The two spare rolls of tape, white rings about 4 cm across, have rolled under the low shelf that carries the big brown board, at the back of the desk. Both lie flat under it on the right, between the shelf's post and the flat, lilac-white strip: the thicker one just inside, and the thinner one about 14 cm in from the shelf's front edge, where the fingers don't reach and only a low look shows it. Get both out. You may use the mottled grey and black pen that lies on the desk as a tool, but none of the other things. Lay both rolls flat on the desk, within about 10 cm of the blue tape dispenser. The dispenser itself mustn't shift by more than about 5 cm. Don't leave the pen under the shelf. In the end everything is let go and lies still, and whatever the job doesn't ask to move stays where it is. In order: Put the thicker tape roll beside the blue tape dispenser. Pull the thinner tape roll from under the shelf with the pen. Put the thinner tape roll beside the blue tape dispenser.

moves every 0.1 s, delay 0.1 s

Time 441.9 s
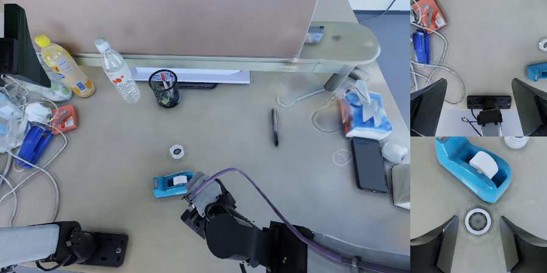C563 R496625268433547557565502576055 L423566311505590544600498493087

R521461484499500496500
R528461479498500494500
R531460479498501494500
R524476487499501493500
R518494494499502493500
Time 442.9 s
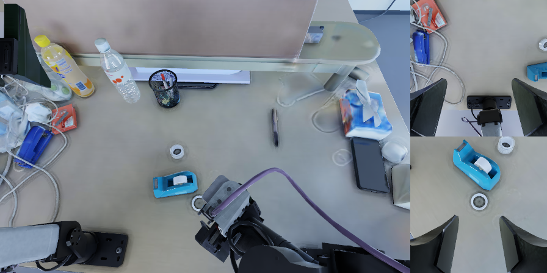C563 R505605260433549556565501576055 L423566311505590544600498493087

R498499501
R498499501
hold
hold
hold
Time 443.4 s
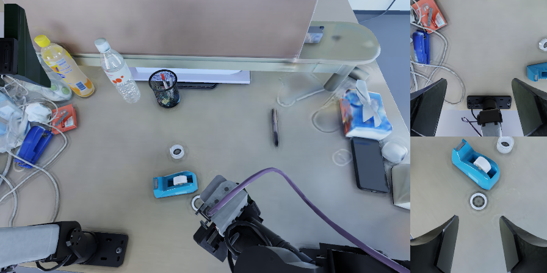C563 R505605260434549557565500576055 L423566311505590544600498493087

hold
hold
hold
hold
hold
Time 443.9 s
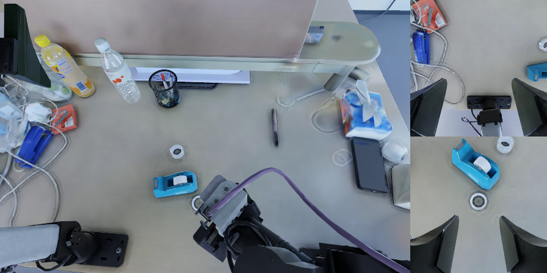C563 R505605260434549557565500576055 L423566311505590544600498493087

hold
hold
hold
hold
hold
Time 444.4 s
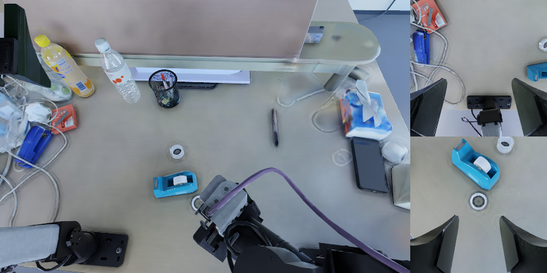C563 R505605260434549557565500576055 L423566311505590544600498493087

done
